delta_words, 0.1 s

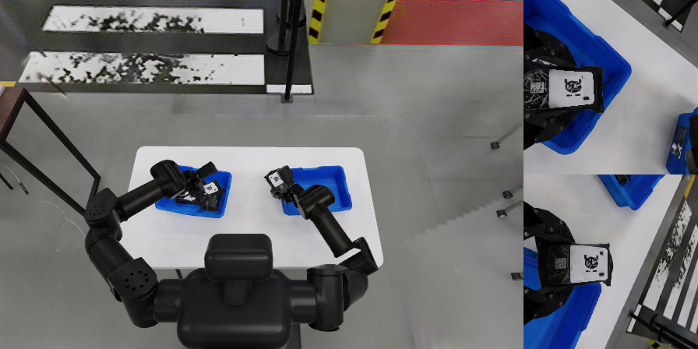R 109 1294 674, -26 76 60, 86 -10 51, 64. L -217 1294 651, 28 91 29, 51 11 -85, 67. Camera 1411, 2 87 50, 100 -2 0

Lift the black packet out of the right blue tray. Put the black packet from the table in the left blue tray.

R left 33 near 3 tipaway 1 ccw 6 tipright 1 close 40 L left 27 down 7 near 3 cw 8 tipleft 3 close 40
